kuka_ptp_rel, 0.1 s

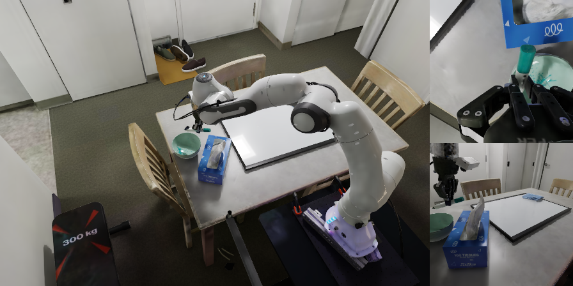R joints 24 46 12 -78 -10 130 -10, 641 418 139, 9 6 -99, -73 69 -2, 18. Camera -252 703 1210, 57 -24 -78, -38 -93 0

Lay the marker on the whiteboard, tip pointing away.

PTP_REL {A1 -0.84, A2 -1.65, A3 -0.42, A4 -3.06, A5 0.08, A6 2.74, A7 1.62}
GRIP(0.1)
